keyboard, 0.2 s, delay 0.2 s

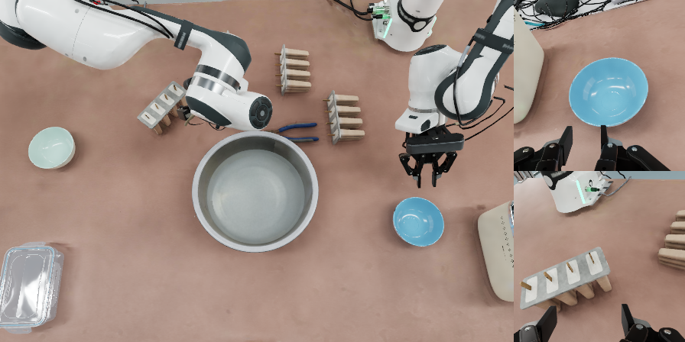R -208 906 515, -56 68 46, 78 26 56, 73. L 433 934 282, 17 71 -68, -97 24 1, 35. Camera 1042, -3 95 32, 100 3 0

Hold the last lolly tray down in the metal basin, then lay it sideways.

R> a6 f7 s5 i2 q2 l2 L> d9 f5 s6 k2 q7 j6
